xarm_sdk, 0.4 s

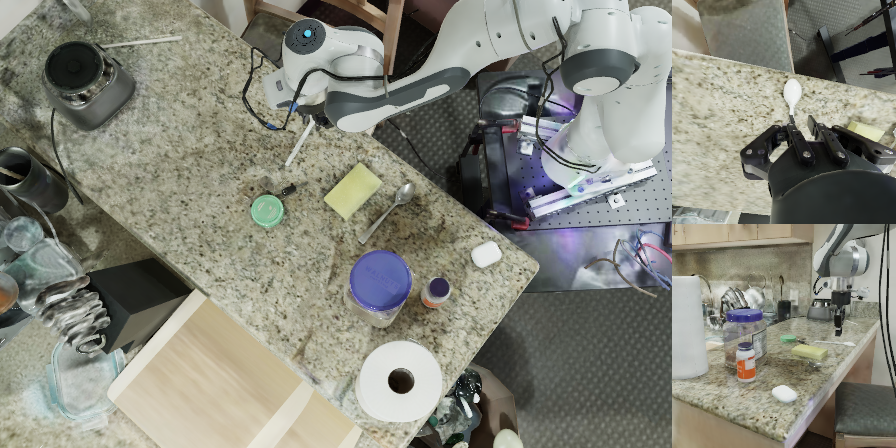R 624 -40 54, 0 0 -100, -85 52 0, 29. Camera 601 573 1401, -1 -27 -96, -100 4 0
arm.set_servo_cartesian([624.0, -39.7, 54.1, 180.0, -0.2, -121.5])
arm.set_gripper_position(278)

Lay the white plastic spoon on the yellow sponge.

arm.set_servo_cartesian([632.9, -43.0, 47.5, 180.0, -0.4, -121.8])
arm.set_gripper_position(269)
